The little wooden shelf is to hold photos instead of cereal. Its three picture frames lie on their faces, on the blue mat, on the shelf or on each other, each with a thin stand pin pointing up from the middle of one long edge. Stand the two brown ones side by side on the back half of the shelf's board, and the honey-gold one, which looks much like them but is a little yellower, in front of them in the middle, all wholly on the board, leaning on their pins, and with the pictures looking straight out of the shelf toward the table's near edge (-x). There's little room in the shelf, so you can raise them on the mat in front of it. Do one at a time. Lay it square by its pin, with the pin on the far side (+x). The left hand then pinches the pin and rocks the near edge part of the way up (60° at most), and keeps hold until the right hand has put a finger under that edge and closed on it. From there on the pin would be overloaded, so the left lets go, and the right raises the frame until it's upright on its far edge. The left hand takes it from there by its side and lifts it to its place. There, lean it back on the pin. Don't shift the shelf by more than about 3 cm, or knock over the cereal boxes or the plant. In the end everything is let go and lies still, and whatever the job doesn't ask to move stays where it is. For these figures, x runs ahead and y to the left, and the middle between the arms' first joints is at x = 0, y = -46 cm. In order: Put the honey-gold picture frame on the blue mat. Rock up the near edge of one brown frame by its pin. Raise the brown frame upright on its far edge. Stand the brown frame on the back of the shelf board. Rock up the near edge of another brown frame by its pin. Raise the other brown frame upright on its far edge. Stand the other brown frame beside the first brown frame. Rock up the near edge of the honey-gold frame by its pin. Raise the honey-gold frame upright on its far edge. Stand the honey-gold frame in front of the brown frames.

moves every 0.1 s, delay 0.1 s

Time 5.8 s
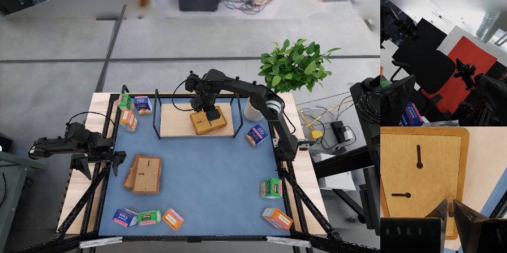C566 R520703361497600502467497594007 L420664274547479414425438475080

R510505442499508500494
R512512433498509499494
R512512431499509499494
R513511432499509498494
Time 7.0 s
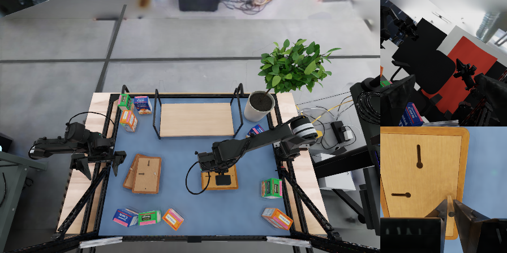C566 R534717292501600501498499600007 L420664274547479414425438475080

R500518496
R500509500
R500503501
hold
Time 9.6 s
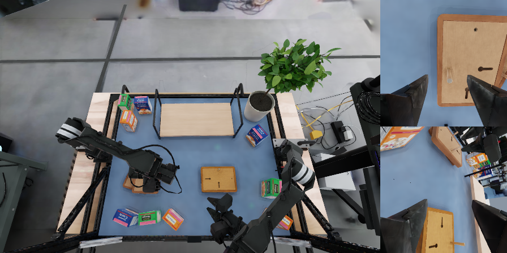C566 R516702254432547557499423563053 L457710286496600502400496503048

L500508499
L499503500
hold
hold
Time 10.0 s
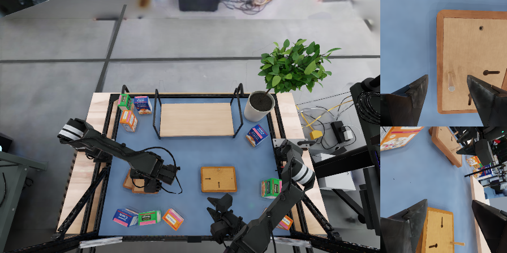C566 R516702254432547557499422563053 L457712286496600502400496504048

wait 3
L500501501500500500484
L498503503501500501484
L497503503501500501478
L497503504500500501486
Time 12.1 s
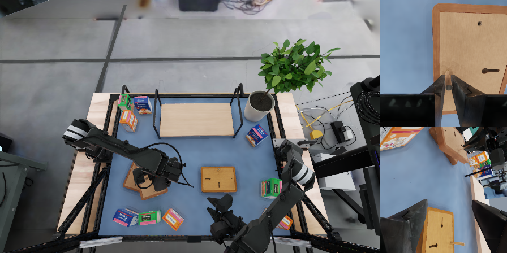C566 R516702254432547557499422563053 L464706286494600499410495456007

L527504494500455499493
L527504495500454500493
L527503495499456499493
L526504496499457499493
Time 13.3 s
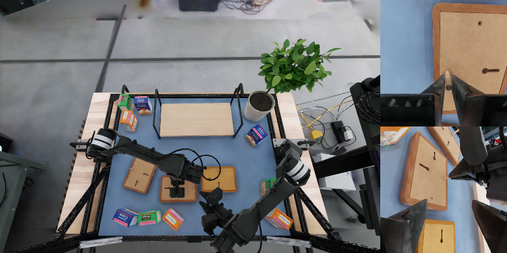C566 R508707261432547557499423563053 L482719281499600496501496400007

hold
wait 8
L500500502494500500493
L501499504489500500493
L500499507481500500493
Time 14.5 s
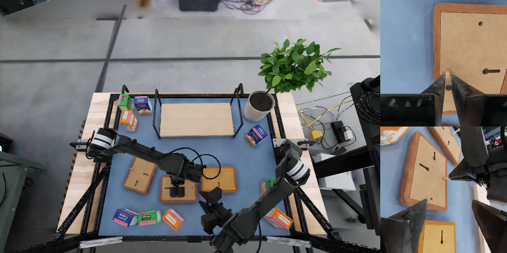C566 R508707261432547557499423563053 L482719282499599489501489401007

L499499509475501500493
L499499510472501500493
L500500510473501500493
R494503504 L500501509475501500493
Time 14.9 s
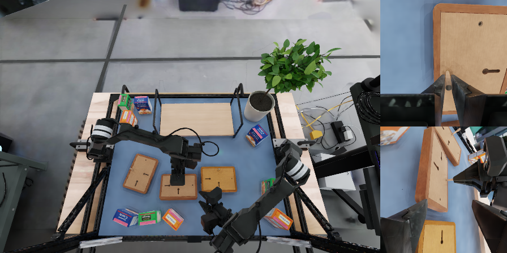C566 R508707261432547557499423563053 L482719287499589455501455411007

R488508507 L500501508476500500493
R481513513500501501495 L500501505483500500493
R478515517500501501495 L499502504489500500493
R482513514500500500494 L500501501495501500493
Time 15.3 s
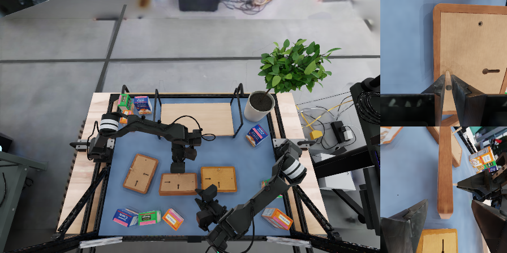C566 R502712266433547557501423564049 L483719289500576435501435424007

R488508510
R495504503500500500460
R498501501500500500460
R500500500500500500466
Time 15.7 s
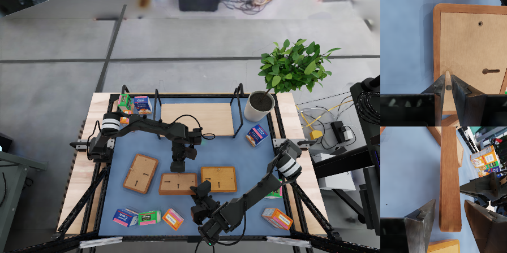C566 R499714268433547557500423563022 L483719289499574433500433426007

R500500500500500500479
R500500499500500500479
R500500500500500500479
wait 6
L500500501500499500525
L499500500500500500525
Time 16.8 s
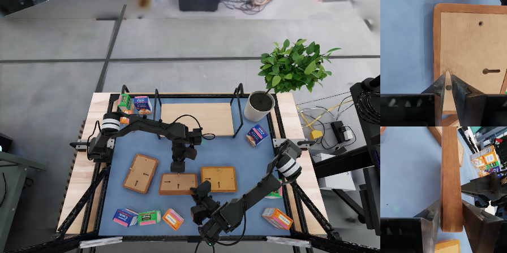C566 R499714268433547557500423563022 L482719289499574433501433426011

L500499500500500500520
hold
hold
hold
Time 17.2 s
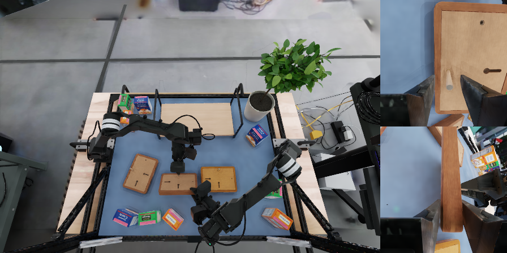C566 R499714268433547557500423563022 L482719289499574433501433426031

hold
L500492507
L500485513
R500497504494500500490 L489481522507498492500
R499494508488500500490 L477480526515497484500
R499490514481500500490 L464482526524494474510
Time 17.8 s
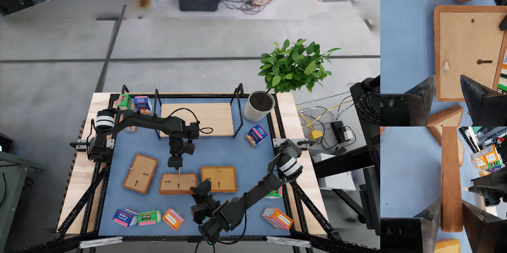C566 R499713269433551553499428569022 L478713297508580440496441420031

R500488517477499501490 L456485524531491467510
R500489520474499501490 L454492507531488465512
R500490521475499500490 L456496493529487465507
R500493521475499499490 L465503478521487471507
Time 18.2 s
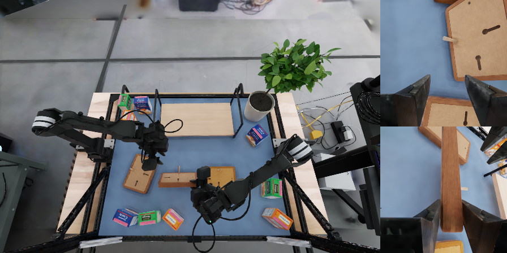C566 R499709277433566533499455589022 L459708299553582480489483402046

R500494523475499500490 L475508469515488476500
R500496522476499500490 L496508472508491485500
R500497521477499500490 L512506479504494490500
R500499515482500500490 L529504490502497495500
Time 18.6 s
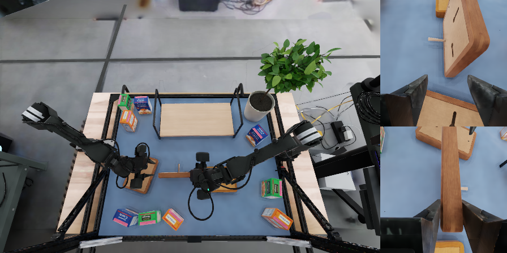C566 R499707285433574509499487599022 L456711288573569499500499400049

R500500511488500500490 L535504495
R500500505494500500490 L531502501
L520502499
L509502501500500501460
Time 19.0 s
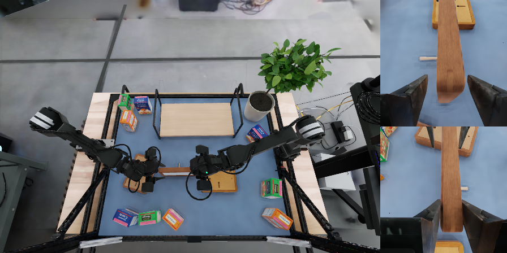C566 R499707288433574501500499600022 L467713287574567501501500400049

L503501500500500500460
L501500500500500500463
L500500500500500500478
L500500500500501500478
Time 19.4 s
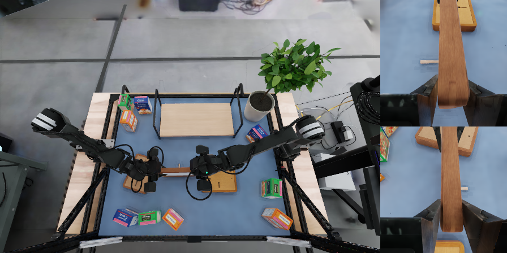C566 R499707287433574500500499600022 L468713287574567501501500400022

L499501500500500500478
hold
hold
hold
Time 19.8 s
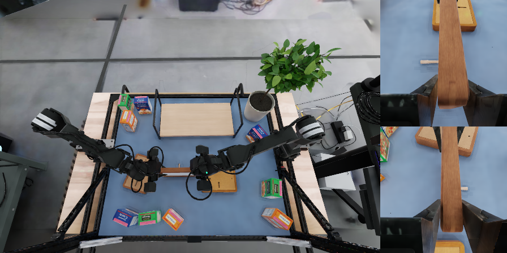C566 R499707287433574500500499600022 L468713287574567501501500400022

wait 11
R501500500500500500525
R500500500501500500525
R500500500500500500520
hold
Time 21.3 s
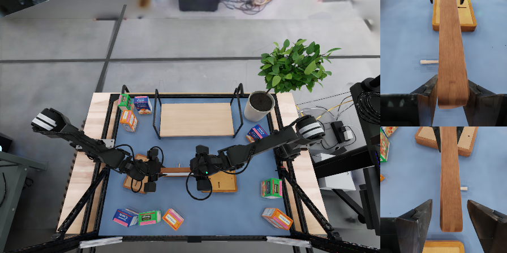C566 R499707288433574501500499600044 L468713287574567501501500400022

hold
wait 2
R507493500
R513486500
R523484493
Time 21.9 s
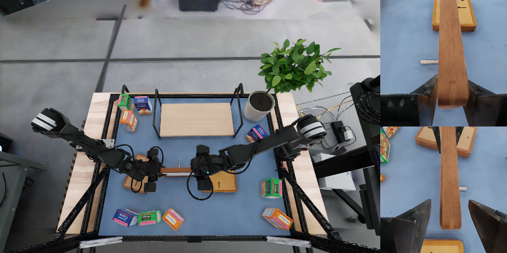C566 R501704287433574500500499600044 L468713287574567501501500400022

R530484486
R532491478500500499507 L500490501
R529498474500500499507 L501480501
R522502478500500500506 L503466505
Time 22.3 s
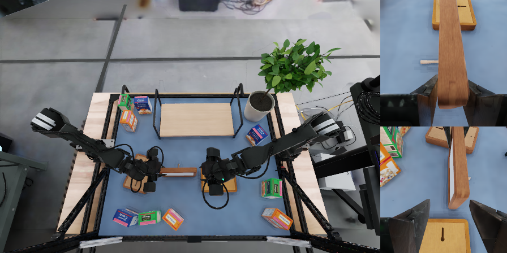C566 R512699279433574500499499600050 L468711287573569501501501400022

R515501486 L507453508
R506500495 L516463524
R502501499 L524477537
L531490551
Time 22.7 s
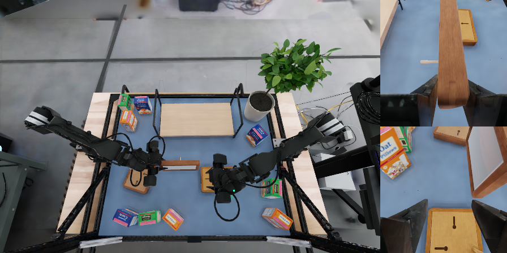C566 R516699276432574501500499600052 L473698297573569501502500400022

L535494555
L537498560501501499490
L538497559
L538496559
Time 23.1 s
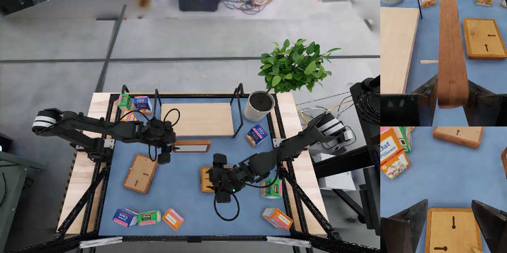C566 R516699276433574501500499600052 L487698320572569501501501400022

L537496560
L537495560
L538496560
L537496558
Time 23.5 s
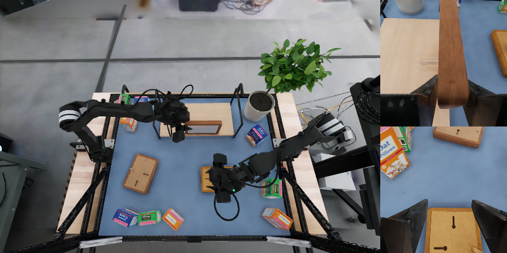C566 R516699276433574501500499600052 L501699344572569501502499400022

L535496557
L531495549501500498490
L526496542
L518503528
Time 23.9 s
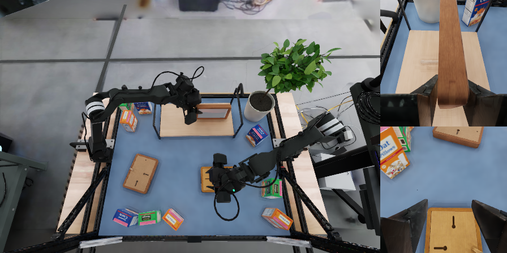C566 R516699276433574501500499600052 L513699365573569501502499400022

L512509516
L506508509495500499490
L502502509490500499490
L500500510486501500490
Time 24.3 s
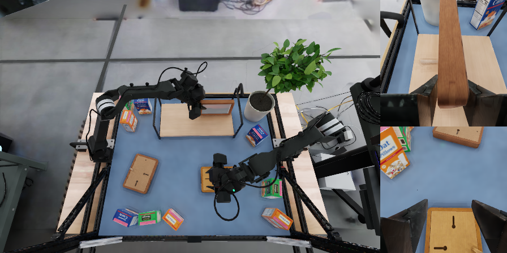C566 R516699276433574501500499600052 L516702370574568496501493400022

L500500510484501500490
L500500509486500500490
L500499508488500500490
L500499505493500500490
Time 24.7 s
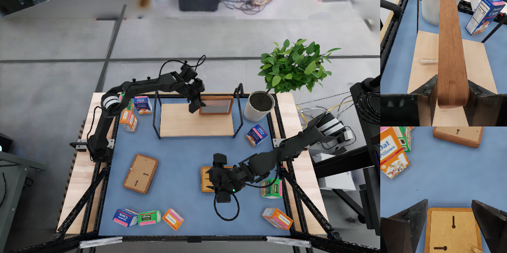C566 R516699276433574501500499600052 L516702373574565483501473404022

L501500502
hold
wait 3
L501499500501500500534
L500500499501500500534
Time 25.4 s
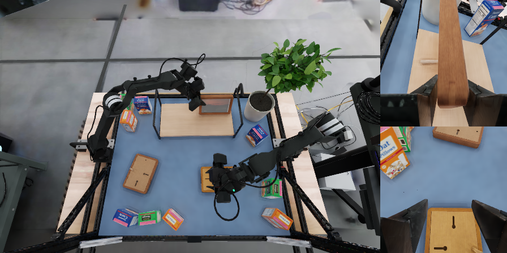C566 R516699276433574501500499600052 L516702374574565481502470405026

L500500500500500500529
L500498500500500500509
hold
hold
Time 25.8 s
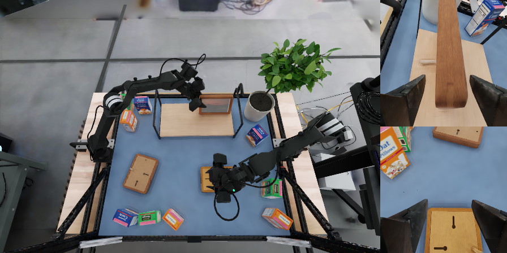C566 R516699276433574501500499600052 L516702374573565481502471404054

hold
L491499500
L483498500
L468495500
L459493499
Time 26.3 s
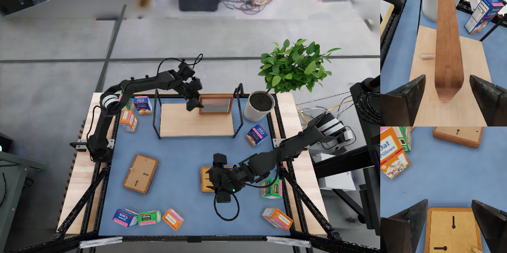C566 R516699276433574501500499600052 L509701374573566481502471404054

L463481492502499503500
L472471483503499506500
L474463470504498509500
L470462463505497511500
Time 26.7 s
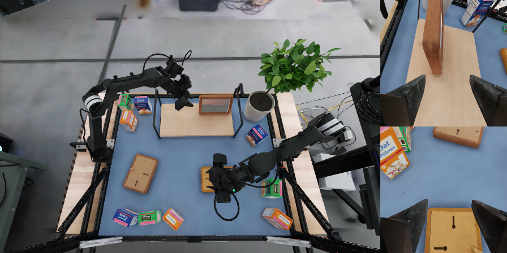C566 R516699276433574501500499600052 L496690368569571485505475403054

L464472455504498513495
L460482451503499513495
L459495448502500513494
L458503448502500513500
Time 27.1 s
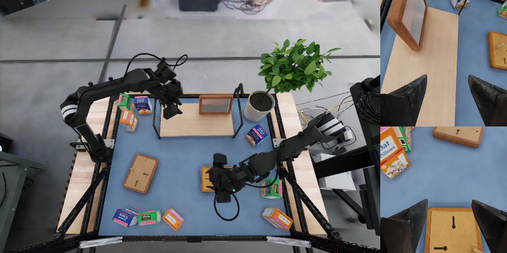C566 R516699276433574501500499600052 L482680348556582490510481402049

L458509448501500513495
L458510448501500513500
L458510448501500512495
L457509448501500512500
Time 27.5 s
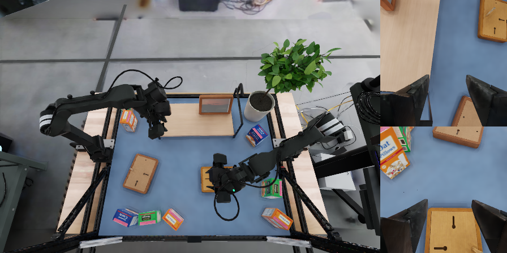C566 R516699276433574501500499600052 L465683327540591491512485402044

L456510449501500513495
L457511449501500513500
L456517454501499513500
L454523457502498513500
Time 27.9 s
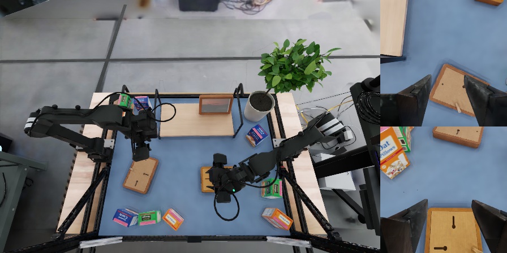C566 R516699276433574501500499600052 L448687306524597492514488402040

L453532466503497512500
L454538471503497512500
L460545482503496511495
L467547487503497508495
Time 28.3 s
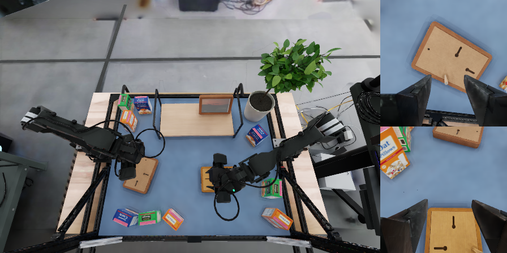C566 R516699276433574501500499600052 L430701294507600497520495402038

L481543494502497504494
L492539496
L499527499
L500519500
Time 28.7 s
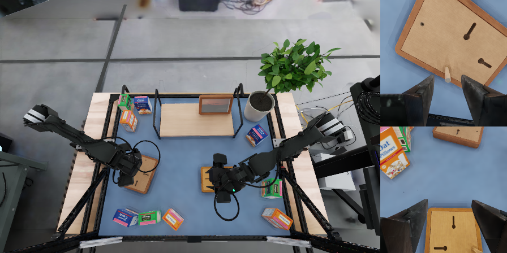C566 R516699276433574501500499600052 L426717292505600498522497402033

L501508500
L500503500
L501500500
hold
